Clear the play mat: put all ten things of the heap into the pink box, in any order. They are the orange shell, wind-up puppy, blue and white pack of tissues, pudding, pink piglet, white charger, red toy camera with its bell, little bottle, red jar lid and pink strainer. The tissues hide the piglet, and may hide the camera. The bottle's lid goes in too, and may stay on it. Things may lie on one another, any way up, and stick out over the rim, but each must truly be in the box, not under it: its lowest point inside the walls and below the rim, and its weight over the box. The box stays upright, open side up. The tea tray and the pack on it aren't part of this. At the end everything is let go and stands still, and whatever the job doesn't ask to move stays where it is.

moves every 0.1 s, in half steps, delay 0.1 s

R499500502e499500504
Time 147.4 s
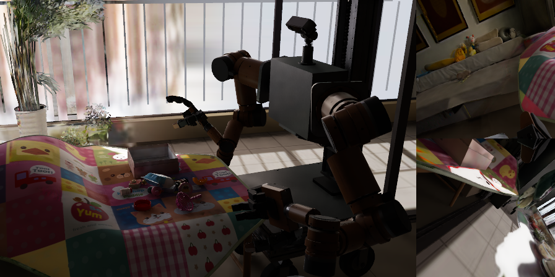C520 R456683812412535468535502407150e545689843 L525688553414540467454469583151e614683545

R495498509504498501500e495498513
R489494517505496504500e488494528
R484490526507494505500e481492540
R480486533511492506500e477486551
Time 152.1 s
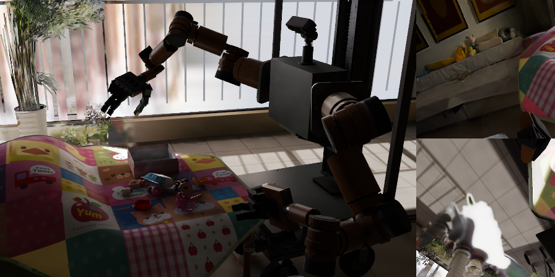C520 R389666781477596517586513549150e465580807 L525688553414540467454469583151e614683545

R459516236510476502500e524546358
R506524207501476498500e534556365
R556532197494474494500e545562376
R604538206490476486500e550564391
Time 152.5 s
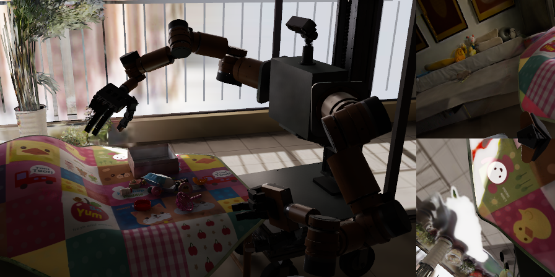C520 R390670727476596513578511561150e471589783 L525688553414540467454469583151e614683545

R638540231488478481500e555560407
R652534268486482480500e553554423
R644528318488486481500e548544443
R619518371489488483500e538534460
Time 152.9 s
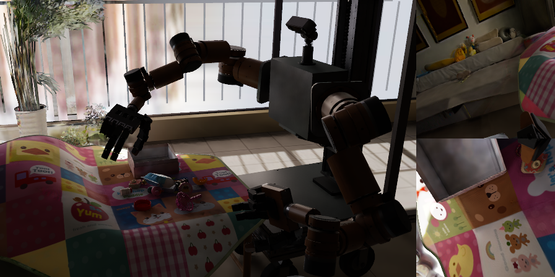C520 R420677677490599501571506570150e481599767 L525688553414540467454469583151e614683545

R573510428493492489500e521522478
R526504475e507508492
R503502497
hold
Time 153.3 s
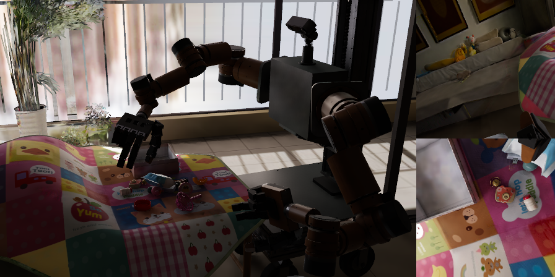C520 R429678668495600498569505572150e484603763 L525688553414540467454469583151e614683545

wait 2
R496498499e503498499
R490496492501502504500e501502498
R480494484501504509500e500504500
R473490475498506510500e497510501
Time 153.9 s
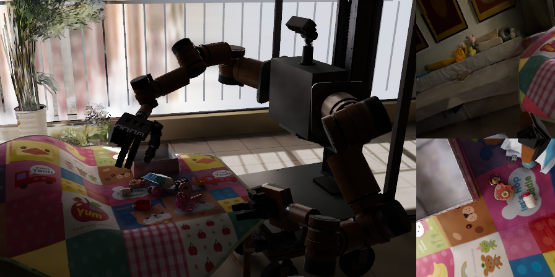C520 R427678666492600498570507571150e484604763 L525688553414540467454469583151e614683545

R466486471497508514500e496514501
R464480466498510516500e495516502
R463476461498510516500e495520502
R467472456498510516500e492526504
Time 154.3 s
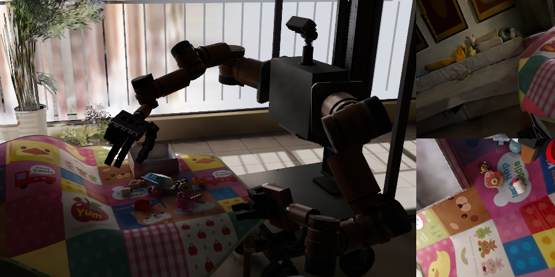C520 R419673658480598498574517566150e483608763 L525688553414540467454469583151e614683545

R471470456498510518500e492526505
R480466455496510518500e492528505
R490468456496512518500e492530505
R503468456496512516500e494532506
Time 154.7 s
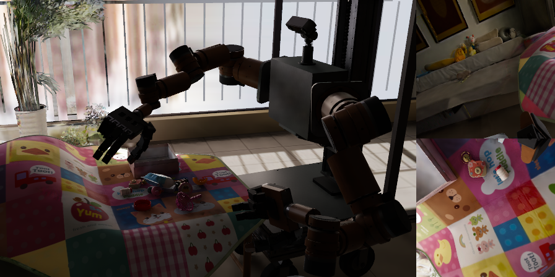C520 R414665648465594498576530557150e481615765 L525688553414540467454469583151e614683545

R519472460497510514500e494534506
R527474465496510511500e493534508
R542484473497510508500e495534509
R554488481498508506500e494534511
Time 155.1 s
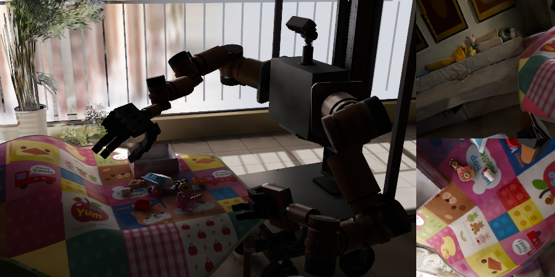C520 R421660641458591499578537550150e480622766 L525688553414540467454469583151e614683545

R565494490501506504500e493534512
R575506499502508501500e496534511
R583514506504506499500e498534510
R588518515506502500500e498534512
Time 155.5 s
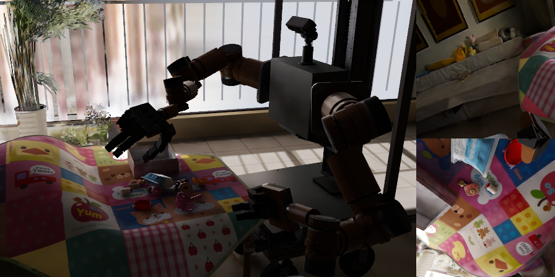C520 R437661641456590504580537547150e479629769 L525688553414540467454469583151e614683545

R591524524506502496500e497532514
R590530533508502495500e498530512
R588532540510502495500e500528511
R584532543510500495500e500526511
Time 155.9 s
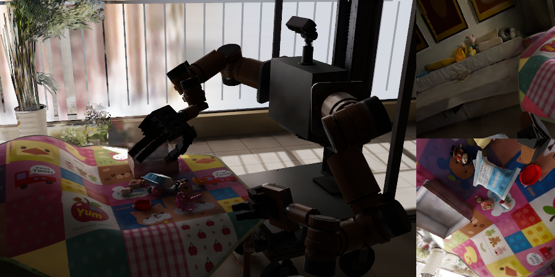C520 R454666648459591510582532547150e478634771 L525688553414540467454469583151e614683545

R579532546510498495500e498522510
R570530547511498498500e498520510
R562526546511498498500e501518509
R553524541508498496500e500516506
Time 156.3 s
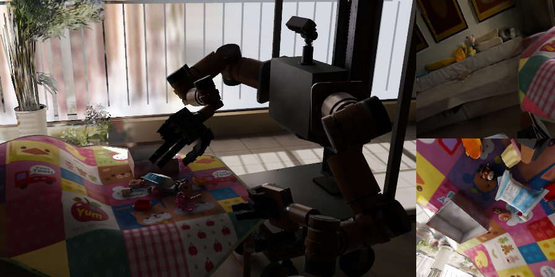C520 R471673659462591518582525551150e478639773 L525688553414540467454469583151e614683545

R541520534507498498500e500512506
R529514525507500498500e501508503
R516506514e501504503
R507502505e499502502
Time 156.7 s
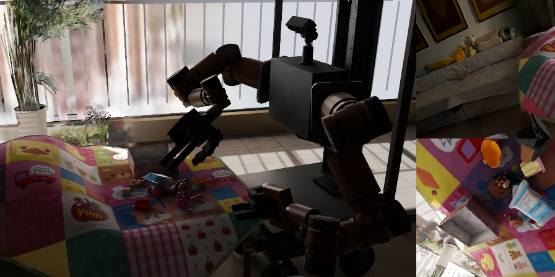C520 R476676664463590521583522552150e478641774 L525688553414540467454469583151e614683545

hold
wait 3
R499500497498498499500e497500503
R496498488494496500500e494500504
R491494478492496499500e494498506
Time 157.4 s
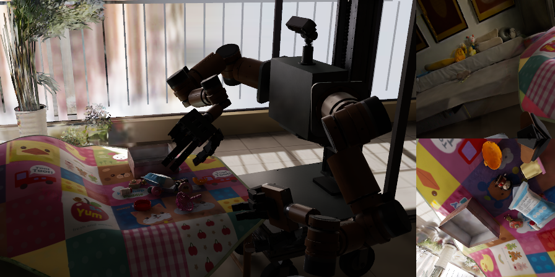C520 R476675662463591517582523552150e477641775 L525688553414540467454469583151e614683545

R487494470488492498500e490496509
R484492462484488496500e484496514
R483492460484486496500e484496515
R485492460483484494500e483494517
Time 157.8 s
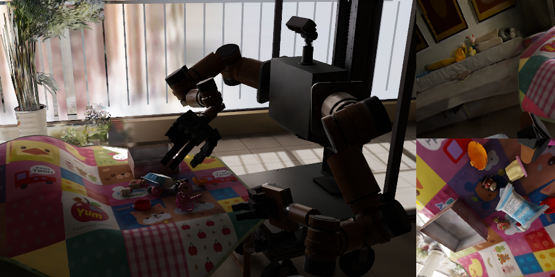C520 R473674653465594503577527557150e475640778 L525688553414540467454469583151e614683545

R486496463483480494500e480492520
R488502468485476495500e479492522
R491508478490474492500e479492522
R494514487495474492500e479492522
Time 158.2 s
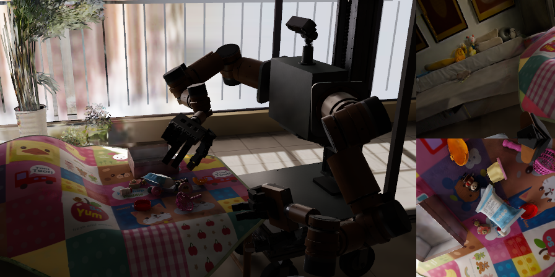C520 R472674647471595489569529567150e471639781 L525688553414540467454469583151e614683545

R498520499497472490500e481490523
R500528511500472489500e480490525
R500536523504472489500e480490525
R502542535508472490500e483490524
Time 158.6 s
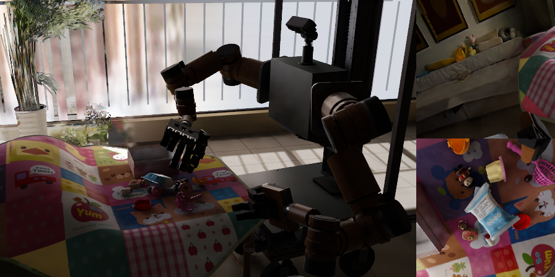C520 R474681650484597483553523582150e467636787 L525688553414540467454469583151e614683545

R500542542510476489500e484492522
R502542547513478488500e486492521
R501540551514480490500e487492519
R499536549513484492500e489492517
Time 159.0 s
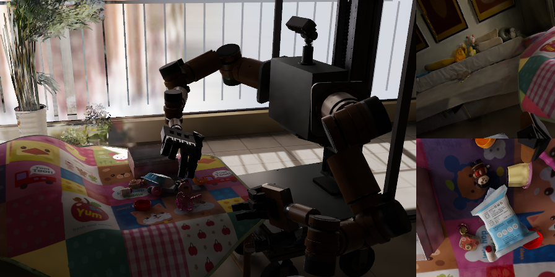C520 R475689659494599490541511590150e464635790 L525688553414540467454469583151e614683545

R497530544511488493500e491494514
R499522533508490495500e494496511
R499512521506494496500e496498505
R499504508e499500504
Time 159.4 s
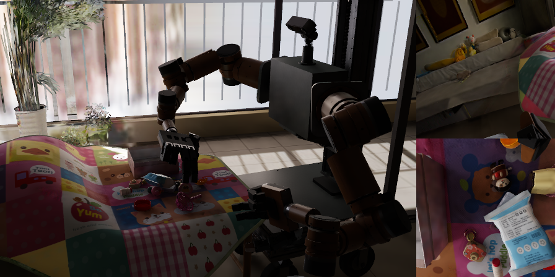C520 R474694665499600496535504594150e463634793 L525688553414540467454469583151e614683545

hold
hold
hold
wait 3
R500512500500500500460
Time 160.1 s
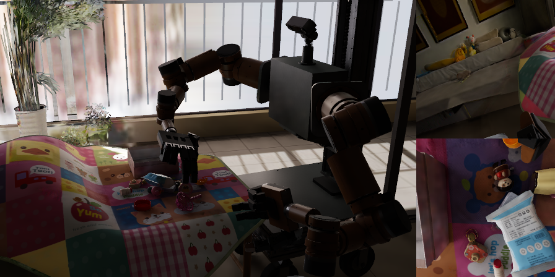C520 R474693666499600496535504594150e463635793 L525688553414540467454469583151e614683545

R500524500500500500460
R500528500500500500471
R500528500500500500472
R502518501
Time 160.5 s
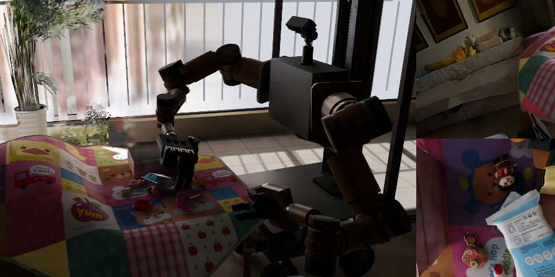C520 R474699666499600496535504594082e465639792 L525688553414540467454469583151e614683545

R502518501
R500526500
R500528500
R500528500
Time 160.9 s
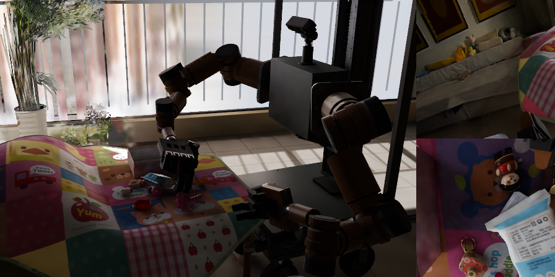C520 R474704666499600496535504594082e466642791 L525688553414540467454469583151e614683545

R500520500
R503514499
R500514500
R500508500500500500460
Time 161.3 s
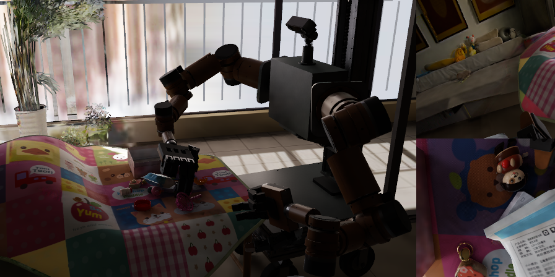C520 R474708666499600496535504594082e468644791 L525688553414540467454469583151e614683545

R500502500500500500460
R500500500500500500475
R500500500500500500483
R500500500500500500495
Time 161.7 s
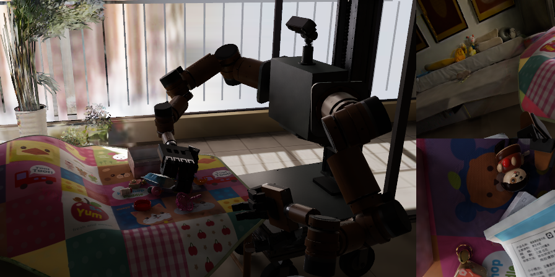C520 R474708666499600496535504594023e468645790 L525688553414540467454469583151e614683545

hold
hold
hold
hold
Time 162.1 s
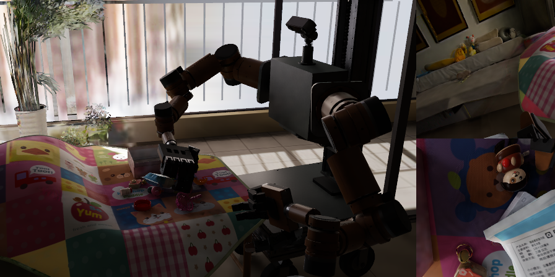C520 R474706666499600496535504594023e466641791 L525688553414540467454469583151e614683545

hold
R500452500
R500402500
R497436501
R497486501
hold
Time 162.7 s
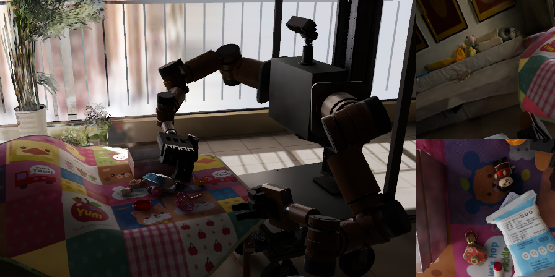C520 R474696666499600496535504594023e463635793 L525688553414540467454469583151e614683545

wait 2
R503496497501502498500e499494497
R513482494502502494500e497482497
R525466494502504490500e492468497
R534458493502506488500e490454498
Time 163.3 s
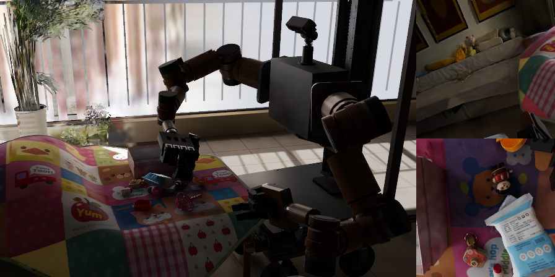C520 R477692665504600497537501593023e463631792 L525688553414540467454469583151e614683545

R539456499506510483500e491440497
R542456509511514481500e490428498
R534464523516518478500e492418504
R523476536518522479500e495412507
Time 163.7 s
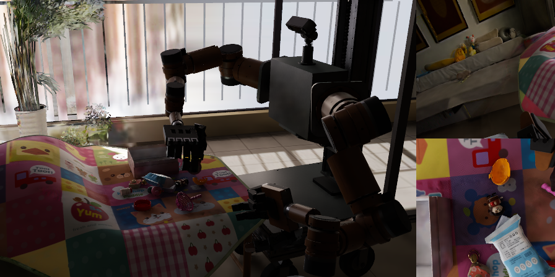C520 R485683667520598504547487587023e461617792 L525688553414540467454469583151e614683545

R504490553522530480500e500408513
R479500569525538479500e505402517
R455508584525544484500e510402520
R431514596525550490500e515404524
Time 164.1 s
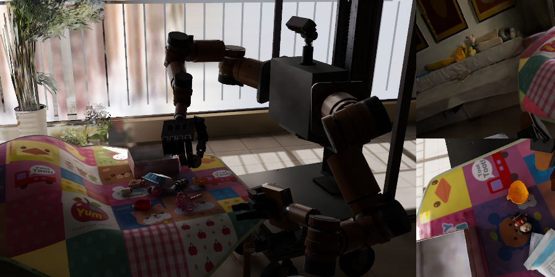C520 R482683681538591513565463566023e462597796 L525688553414540467454469583151e614683545

R412514609524554494500e520410528
R400508617520556497500e523416530
R397500620517556500500e525424530
R404494614513550505500e524438528
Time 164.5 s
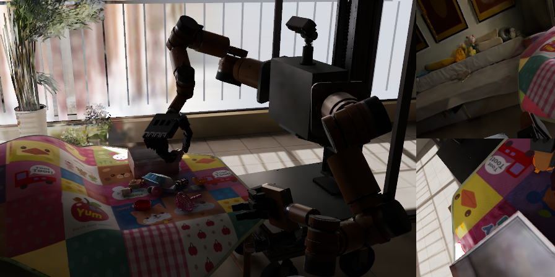C520 R459685709547588507585453522023e466578802 L525688553414540467454469583151e614683545

R417490600511542506500e521450525
R438490578507532505500e517464519
R465492545503518503500e510480512
R488498517502506501500e504492506
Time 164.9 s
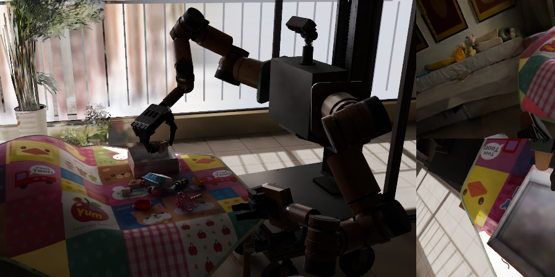C520 R448683723545589502589455503023e469571805 L525688553414540467454469583151e614683545

hold
hold
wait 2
R500512500
R500524500
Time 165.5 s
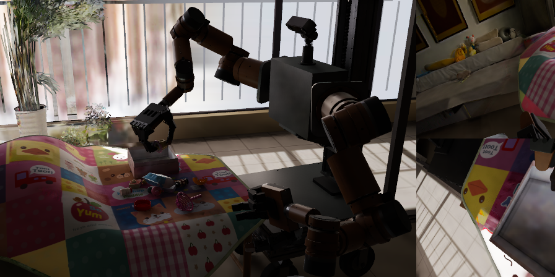C520 R447684723545589501589455503023e469571805 L525688553414540467454469583151e614683545

R502528501
R502528501
R502528501
R502524501
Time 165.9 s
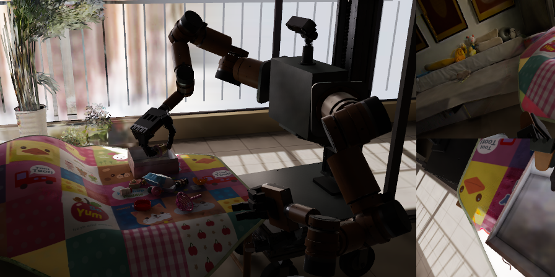C520 R448691723545589501589455503023e466576803 L525688553414540467454469583151e614683545

R502524501
R500528500
R500530500
R502528501
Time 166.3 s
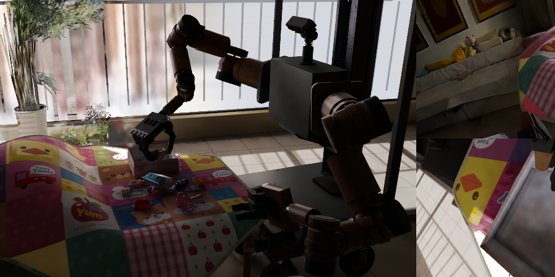C520 R447696723545589501589455503023e465580801 L525688553414540467454469583151e614683545

R502528501
R500526500
R500520500
R500516500
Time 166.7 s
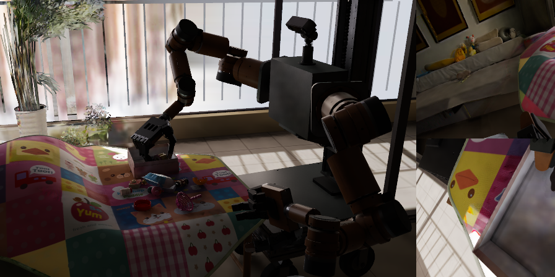C520 R447701723546589501589454503023e463584800 L525688553414540467454469583151e614683545

R500510500500500500536
R503502499500500500536
R503500499500500500511
hold
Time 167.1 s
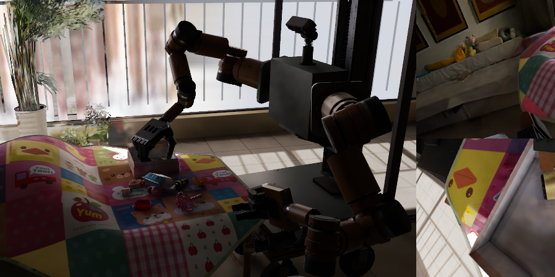C520 R448702723545589501589455502057e463586799 L525688553414540467454469583151e614683545

hold
hold
hold
R500450500
R500402500
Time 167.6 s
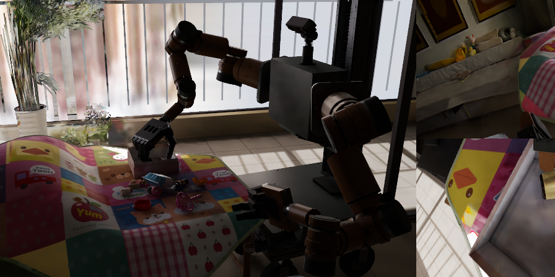C520 R448695723546589502589454502056e466579802 L525688553414540467454469583151e614683545

R494384498
R496384499
R497426497497500501518
R495468496497500501518
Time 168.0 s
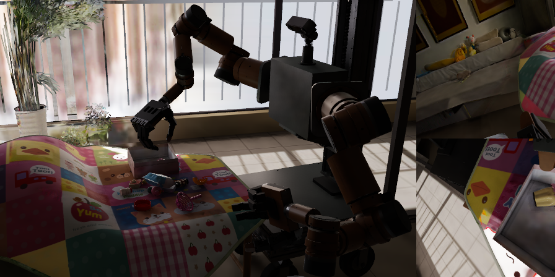C520 R448677723545589501589455503069e472567807 L525688553414540467454469583151e614683545

R498492499500500500505e510488497
R500496500e508492495
hold
hold
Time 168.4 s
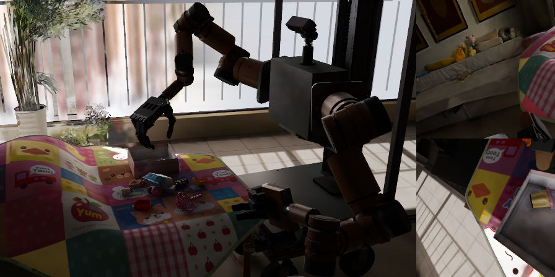C520 R448676723545589501589455503073e473565807 L525688553414540467454469583151e614683545

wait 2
R504502495500498500500e499502497
R518506481500490500500e495508496
R537510462501478498500e488516491
R553512447499468497500e485524488
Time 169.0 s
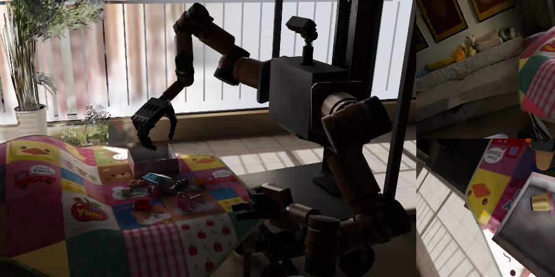C520 R454677717545589507588454514073e471568806 L525688553414540467454469583151e614683545

R566512435496460499500e479534486
R579512429496454501500e476542483
R587508423493448502500e475548480
R590504422490444505500e475556480
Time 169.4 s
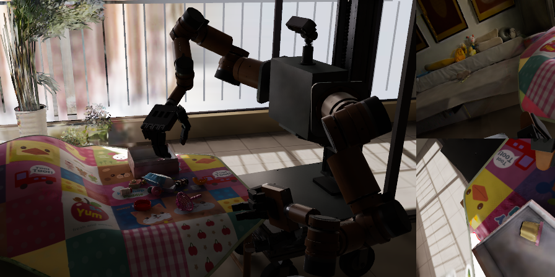C520 R471679701538590520577457548074e467577802 L525688553414540467454469583151e614683545

R587500425487442508500e473562482
R580496431483440511500e474566482
R570494436480442514500e478570484
R555494441476444519500e479574486
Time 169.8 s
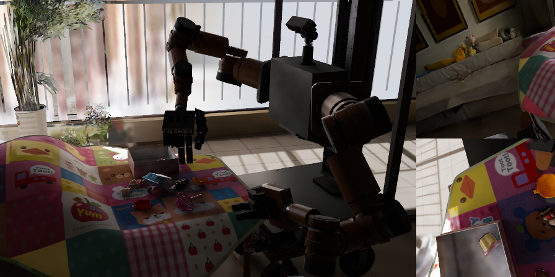C520 R486679688520596522554471579074e462589799 L525688553414540467454469583151e614683545

R538494448473448522500e483578489
R522498457472454524500e485580495
R504504465473458528500e489578496
R491510473475462529500e492576497
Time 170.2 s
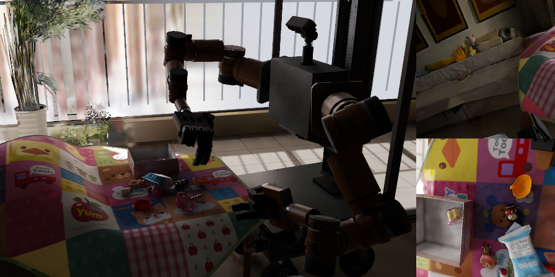C520 R491678678495600504523497597074e459606797 L525688553414540467454469583151e614683545

R477520481476466532500e496576501
R465528490476470530500e499572504
R458534498480474527500e501568504
R455540507484480526500e504562508
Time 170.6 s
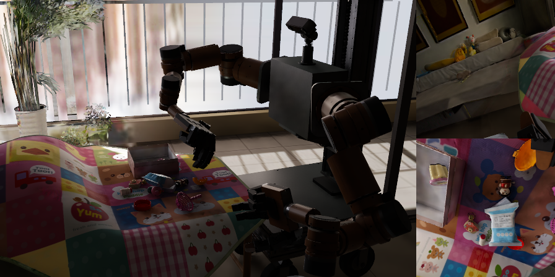C520 R485684676472594482496518598073e459621798 L525688553414540467454469583151e614683545

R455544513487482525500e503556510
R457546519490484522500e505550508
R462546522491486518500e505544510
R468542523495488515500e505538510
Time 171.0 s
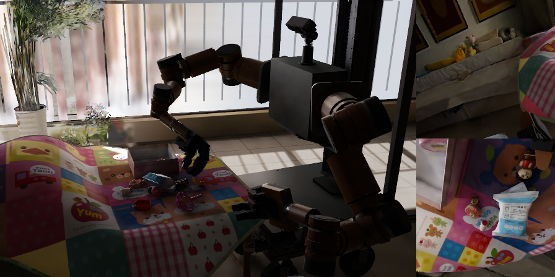C520 R475693680459586469479524595073e460632799 L525688553414540467454469583151e614683545

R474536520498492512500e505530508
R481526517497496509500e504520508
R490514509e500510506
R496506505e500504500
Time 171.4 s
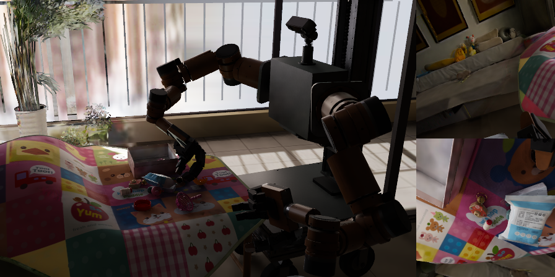C520 R471699683455582466474524593073e460637801 L525688553414540467454469583151e614683545

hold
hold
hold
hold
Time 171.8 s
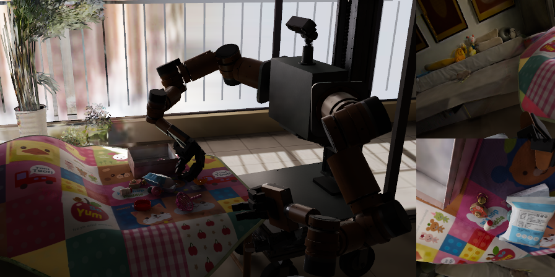C520 R471699683455582466474524593073e460637801 L525688553414540467454469583151e614683545

R501498498e501498496
R505496493e502496494
R509496488501502498500e500496494
R512494483501506498500e500494494
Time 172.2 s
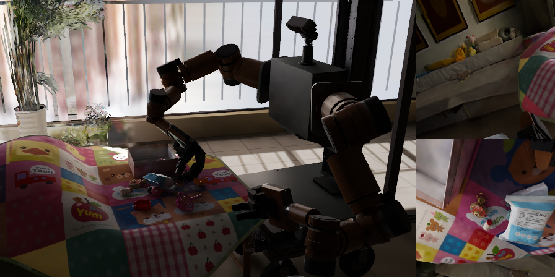C520 R472699682455583467475524594073e460636800 L525688553414540467454469583151e614683545

R514490479503508499500e500490494
R519490477503508497500e502488490
R525488473501510496500e500486489
R527486472502512494500e500484489
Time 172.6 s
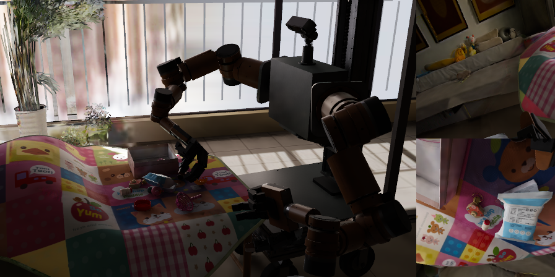C520 R476697677454584472483523596073e460634798 L525688553414540467454469583151e614683545

R531486473503512492500e500482487
R535486474503514492500e500480487
R536488477503516492500e500478487
R537490479503516492500e501476485
